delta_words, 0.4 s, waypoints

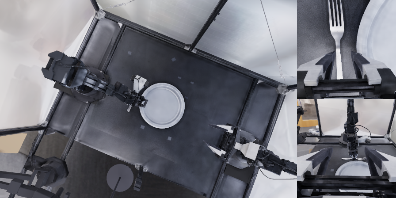R 247 720 -80, -92 -4 38, 38 0 93, 61. L -69 1003 94, 7 99 12, 91 -2 -42, 30. Camera 1027, 0 100 8, 100 0 0

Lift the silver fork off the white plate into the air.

R right 0 L left 7 down 7 away 7 tipleft 1 close 1
